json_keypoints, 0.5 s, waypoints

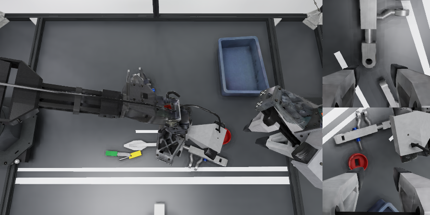R -49 -201 238, -5 51 -86, 58 72 39, 34. L -38 -50 52, -16 -9 -98, -92 37 11, 36. Camera -130 -14 704, 29 1 -96, 0 -100 -1
{"right": {"points": [-42.5, -261.8, 340.9, -64.6, -220.4, 227.2, -33.5, -181.6, 248.0]}, "left": {"points": [-19.1, -39.0, 170.4, -63.6, -39.7, 55.5, -12.3, -60.5, 49.3]}}

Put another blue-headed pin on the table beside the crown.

{"right": {"points": [-38.3, -277.4, 351.7, -65.7, -227.3, 242.7, -32.3, -190.8, 264.5]}, "left": {"points": [-16.0, -49.8, 170.1, -61.6, -51.5, 55.6, -10.2, -72.7, 49.2]}}
